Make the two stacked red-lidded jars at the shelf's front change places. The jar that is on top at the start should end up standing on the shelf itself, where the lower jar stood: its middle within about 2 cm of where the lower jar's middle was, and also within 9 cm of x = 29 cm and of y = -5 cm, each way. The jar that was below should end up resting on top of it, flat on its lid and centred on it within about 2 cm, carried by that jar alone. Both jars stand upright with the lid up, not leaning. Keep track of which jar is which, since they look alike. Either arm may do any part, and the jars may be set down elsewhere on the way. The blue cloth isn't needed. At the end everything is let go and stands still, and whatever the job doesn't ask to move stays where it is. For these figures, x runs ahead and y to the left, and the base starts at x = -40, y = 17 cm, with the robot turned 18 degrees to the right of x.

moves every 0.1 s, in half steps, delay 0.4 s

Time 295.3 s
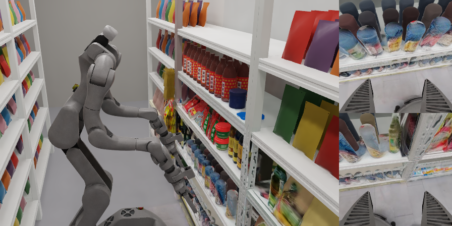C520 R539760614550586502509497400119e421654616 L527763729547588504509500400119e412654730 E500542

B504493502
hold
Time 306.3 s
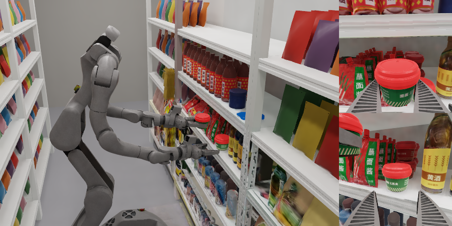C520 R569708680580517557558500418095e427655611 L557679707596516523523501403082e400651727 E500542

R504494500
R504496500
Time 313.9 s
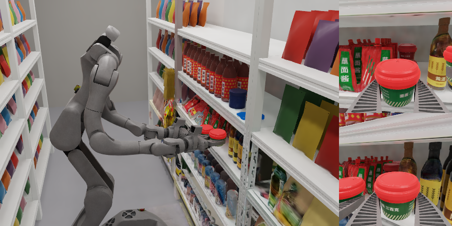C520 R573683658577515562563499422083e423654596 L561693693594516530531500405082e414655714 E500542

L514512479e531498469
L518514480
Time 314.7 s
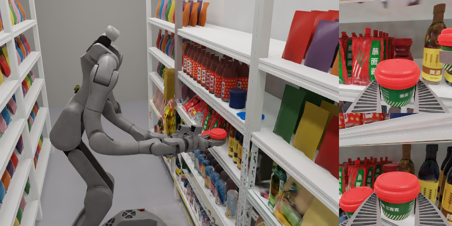C520 R573683657577515562563500422083e423654595 L566700686592517534535500406082e425655706 E500542

L530502503
L531500507
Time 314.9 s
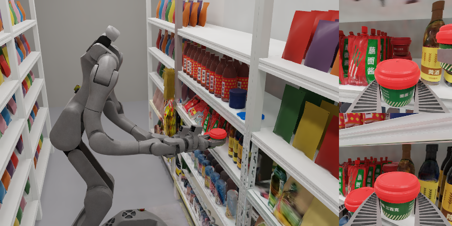C520 R573683657577515562563500422083e423654595 L568701685592516535535500406082e428655705 E500542

L529500507
L527500507
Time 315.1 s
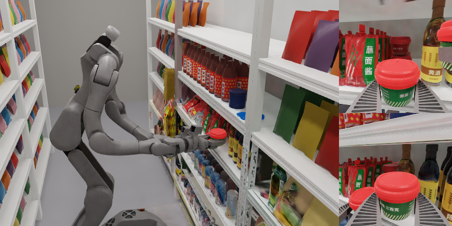C520 R573683657577515562563500422083e423654595 L571702685592516535536500407082e432654704 E500542

L518500504
L518498502
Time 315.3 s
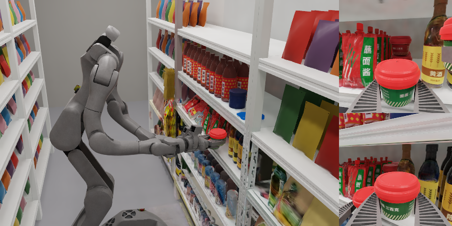C520 R573683657577515562563500422083e423654595 L573703686592516536536500407082e435654704 E500542

L520500504
L520500504
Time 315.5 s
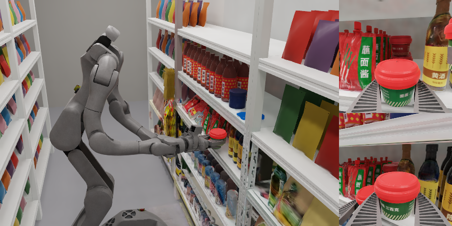C520 R573683657577515562563500422083e423654595 L576703687592516536536500407082e437654704 E500542

L518500504
L518500502
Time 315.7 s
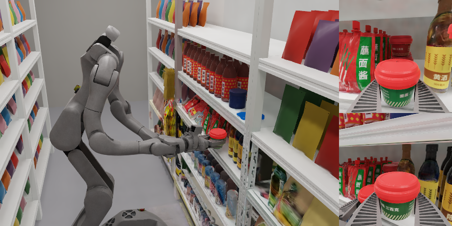C520 R573683657577515562563500422083e423654595 L578703687592516536536500407082e439653704 E500542

L516500502e526494505
L514498501e523494506
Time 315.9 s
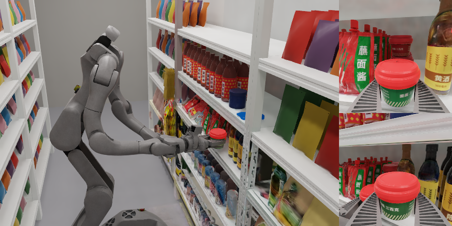C520 R573683657577515562563500422083e423654595 L579703688592516536536500407082e441653705 E500542

L513498507
L511502507
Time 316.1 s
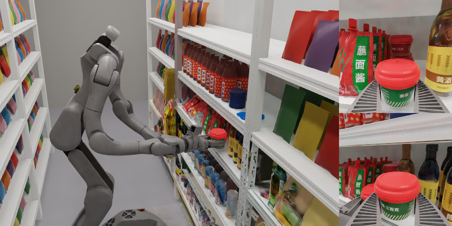C520 R573683657577515562563500422083e423654595 L581703689592516536536500407082e442653705 E500542

L510504505
L510504503
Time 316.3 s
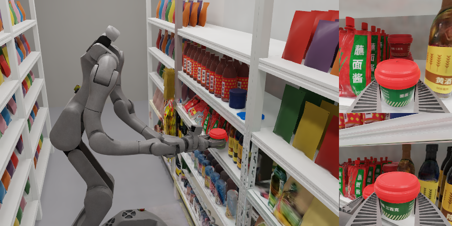C520 R573683657577515562563500422083e423654595 L582703688592516535536499407082e444652705 E500542

L508502501
L508502499
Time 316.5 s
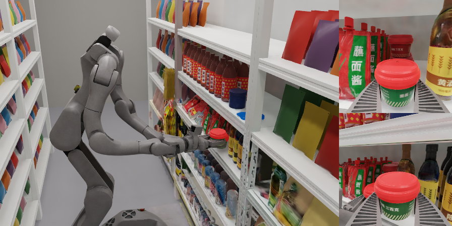C520 R573683657577515562563500422083e423654595 L583703689592516535536499407082e446652706 E500542

L506502499
L506502499
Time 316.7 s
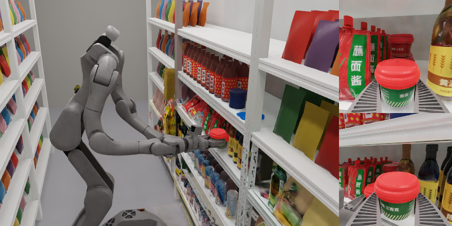C520 R573683657577515562563500422083e423654595 L584704690592516536536500407082e446652706 E500542

L504502498
L504504498
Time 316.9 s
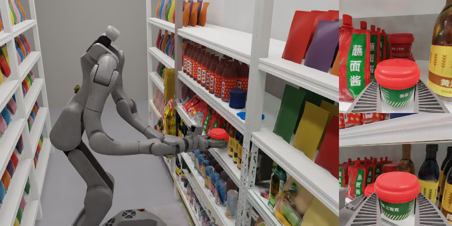C520 R573683657577515562563500422083e423654595 L585704690592516536536500407082e448651706 E500542

L502504498
L502504498
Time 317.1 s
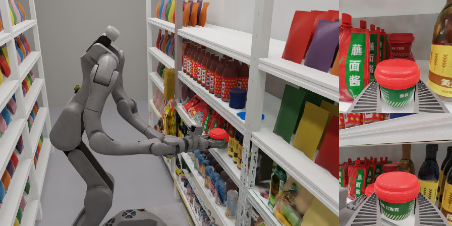C520 R573683657577515562563500422083e423654595 L585704690592516536536500407082e448651706 E500542

L504504498e518494500
L504504500
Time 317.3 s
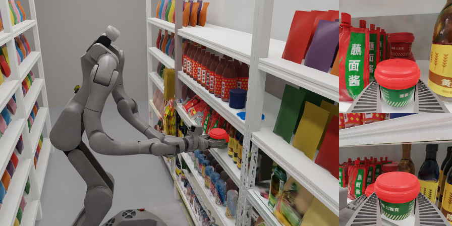C520 R573683657577515562563500422083e423654595 L585705690592516536536500407082e449651706 E500542

L504502504
L502506504
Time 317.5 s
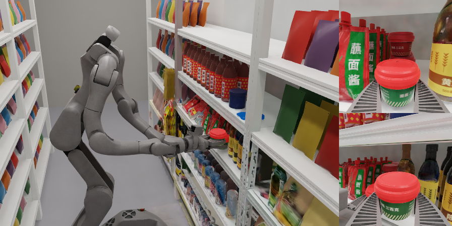C520 R573683657577515562563500422083e423654595 L586705690592516536536500407082e450651706 E500542

L502506502
L504504500
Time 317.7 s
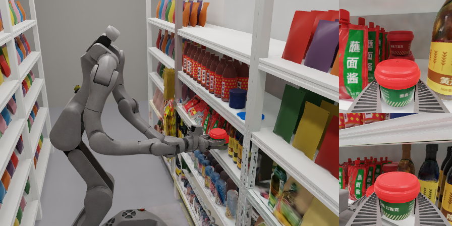C520 R573683657577515562563500422083e423654595 L586706690592516535536499407082e451650706 E500542

hold
hold
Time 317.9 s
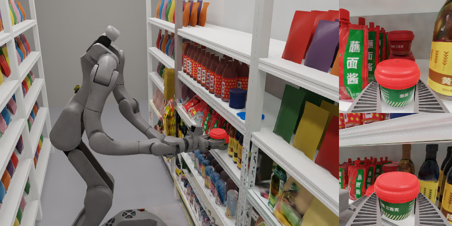C520 R573683657577515562563500422083e423654595 L586706690592516535536500407082e452650706 E500542

hold
hold
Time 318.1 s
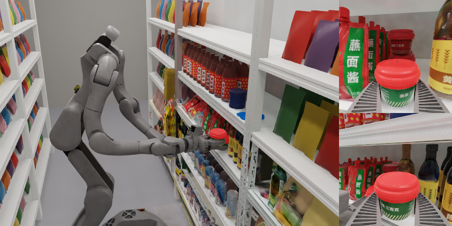C520 R573683657577515562563500422083e423654595 L586707690592515535536500407082e453650706 E500542

L500500500502498500514
R500500500502498502490 L500500500502498500513
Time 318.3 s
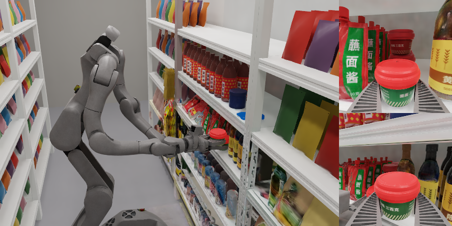C520 R573683657577515562563500422083e423654595 L586707690592515535536500407082e453650706 E500542

L500500498502500500511
hold
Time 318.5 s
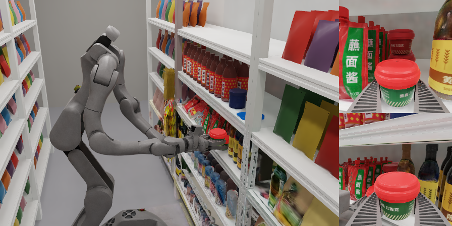C520 R573683657577515562563500422083e423654595 L586707690592515535536500407082e453649706 E500542

R502496502 L496498496
R502496502 L492500495
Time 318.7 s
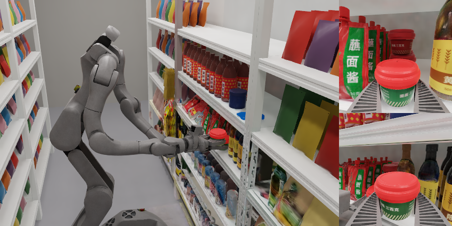C520 R573683657577515562563500422083e423654595 L586707691592515536537500407087e454649705 E500542

L485502494
L481502494
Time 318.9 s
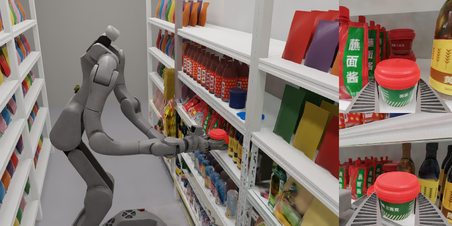C520 R572683657576516563563501423083e423654595 L587707691592516536537500407093e454649705 E500542

L475504493
L471504493
